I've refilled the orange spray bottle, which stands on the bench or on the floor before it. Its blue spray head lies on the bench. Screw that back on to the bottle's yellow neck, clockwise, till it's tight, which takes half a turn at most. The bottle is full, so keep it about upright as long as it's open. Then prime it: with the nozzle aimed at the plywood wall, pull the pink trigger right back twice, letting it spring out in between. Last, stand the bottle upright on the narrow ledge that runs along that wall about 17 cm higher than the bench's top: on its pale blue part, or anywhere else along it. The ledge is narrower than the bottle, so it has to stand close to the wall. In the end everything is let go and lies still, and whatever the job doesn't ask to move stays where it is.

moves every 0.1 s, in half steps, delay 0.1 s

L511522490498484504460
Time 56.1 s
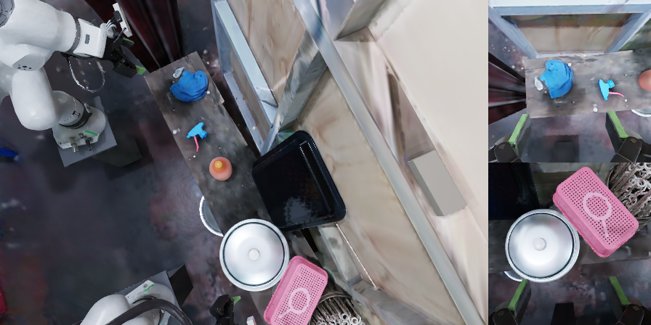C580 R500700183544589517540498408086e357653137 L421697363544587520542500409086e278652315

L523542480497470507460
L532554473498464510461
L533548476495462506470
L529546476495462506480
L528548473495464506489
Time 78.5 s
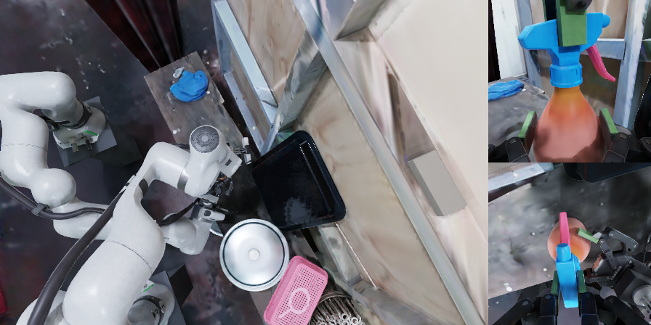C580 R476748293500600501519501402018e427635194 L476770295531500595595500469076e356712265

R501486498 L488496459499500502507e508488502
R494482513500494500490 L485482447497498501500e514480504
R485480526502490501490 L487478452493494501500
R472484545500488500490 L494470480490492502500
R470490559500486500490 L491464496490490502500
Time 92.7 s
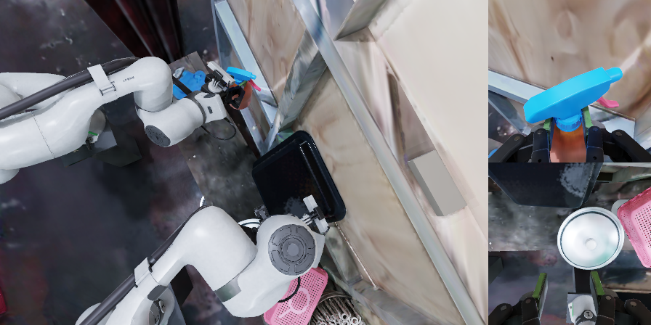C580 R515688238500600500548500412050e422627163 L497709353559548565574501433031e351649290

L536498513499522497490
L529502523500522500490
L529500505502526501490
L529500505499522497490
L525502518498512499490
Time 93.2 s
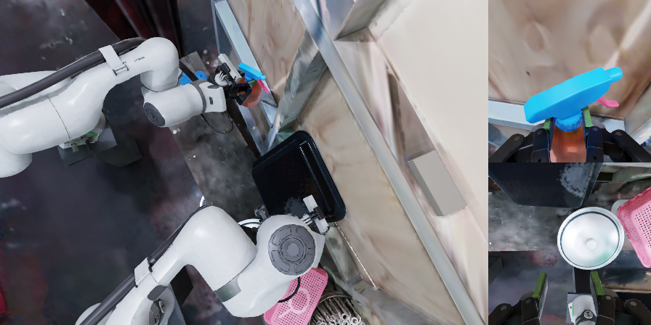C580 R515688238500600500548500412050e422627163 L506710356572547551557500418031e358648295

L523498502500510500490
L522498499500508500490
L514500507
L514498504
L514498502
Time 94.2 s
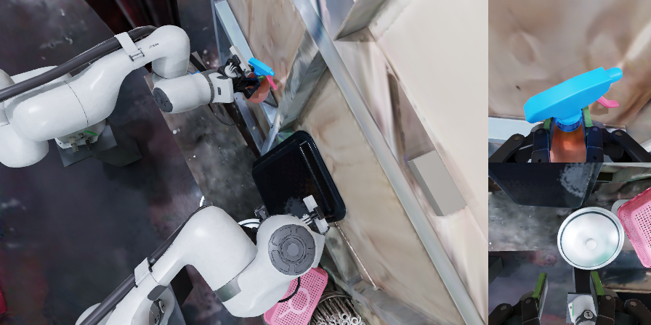C580 R515688238500600500548500412050e422627163 L513711360575547546552500414031e367648300

L501496498
L501496498
L501496498
L501496498
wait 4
L505502503
L511504505
L511504505
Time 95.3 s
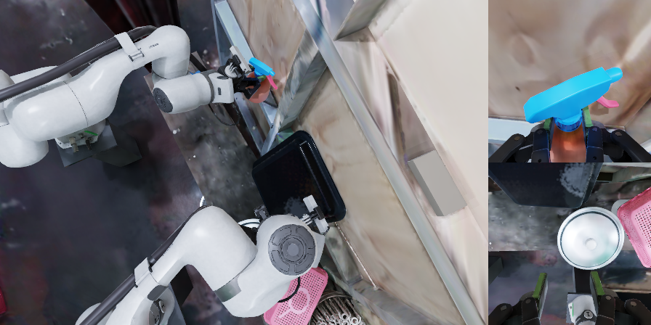C580 R515688238500600500548500412050e422627163 L513711360575547546552500414031e367648300

L511506505
L510508502
L508508502
L510508502
L508508502
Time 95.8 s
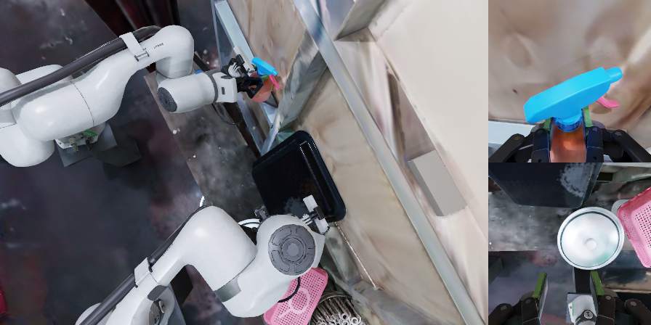C580 R515688238500600500548500412050e422627163 L515712361575547546552500415031e370649301

L508512502
L504514500
L503514499
L502512501
L502512501
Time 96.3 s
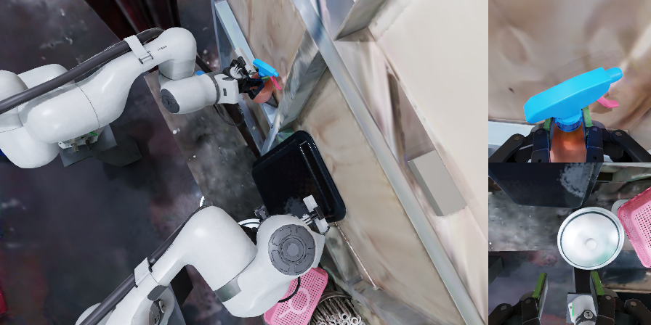C580 R515688238500600500548500412050e422627163 L516715361575547546552500415031e371651300

L500514500
L500512500
L500500500
hold
hold
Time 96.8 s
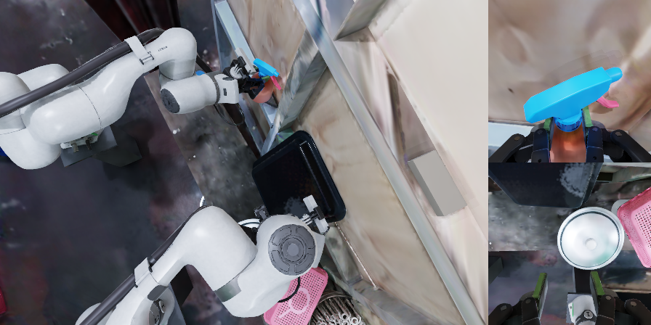C580 R515688238500600500548500412050e422627163 L516715361576547546552500415031e372652300

hold
hold
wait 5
L500504500
L500506500
L500506500501500498516
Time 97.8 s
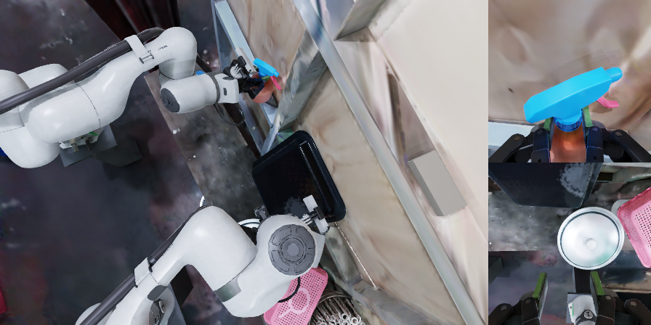C580 R515688238500600500548500412050e422627163 L516715361575547546552500414031e372651300

L500506500501500498516
L496502498500500500531
L491498496500500500523
L478486490500500500538
L466484482502500501530
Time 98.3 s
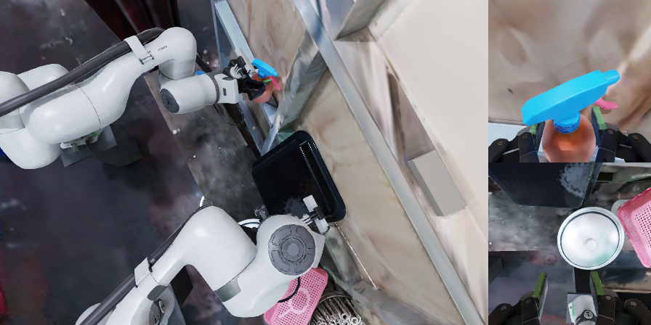C580 R515688238500600500548500412050e422627163 L516714361576546546552500414060e370651299

L452472471500500500521
L441466470499498502513
L436450468
L437438468
L448416474
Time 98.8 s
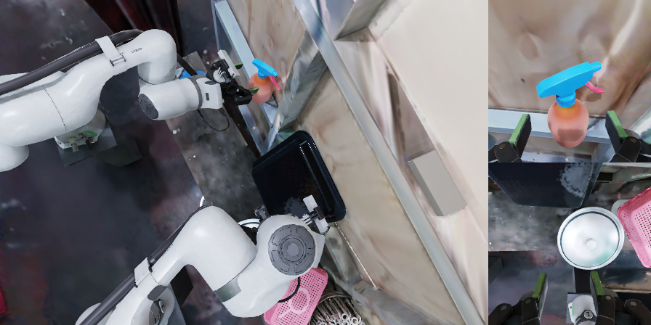C580 R515688238500600500548500412050e422627163 L504704353576546546552500414085e356644298

L455408479
L475444488
L488488497
L499512502
hold
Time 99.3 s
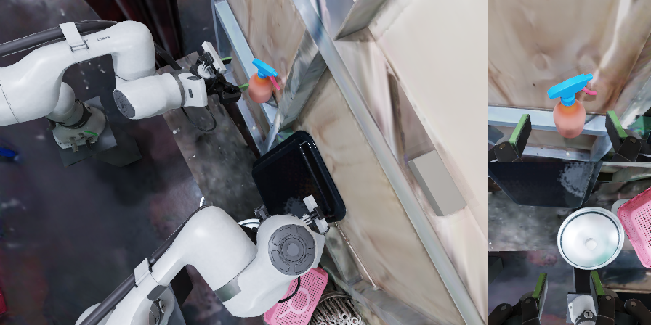C580 R515688238500600500548500412050e422627163 L498690350575547546552500415085e342637304

hold
hold
hold
hold
hold
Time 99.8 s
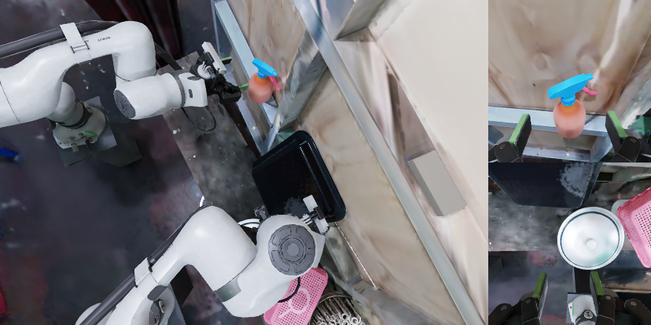C580 R515688238500600500548500412050e422627163 L498691350575547546552500415085e342637303

hold
hold
hold
hold
hold
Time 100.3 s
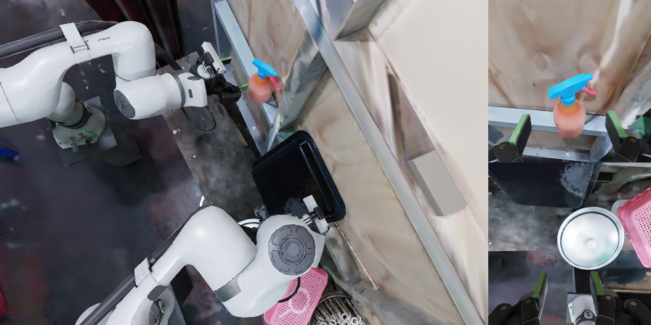C580 R515688238500600500548500412050e422627163 L498691350575547546552500415085e342637303

hold
hold
hold
hold
hold
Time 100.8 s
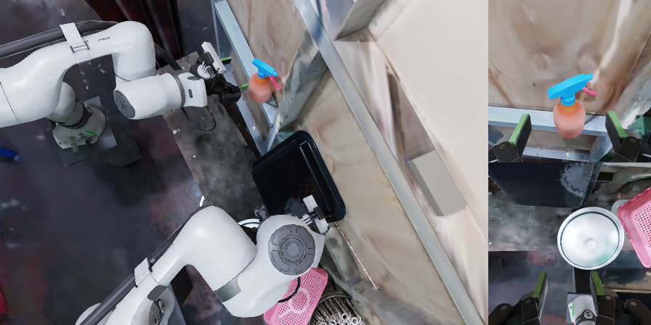C580 R515688238500600500548500412050e422627163 L498691350575547546552500415085e342637303

done
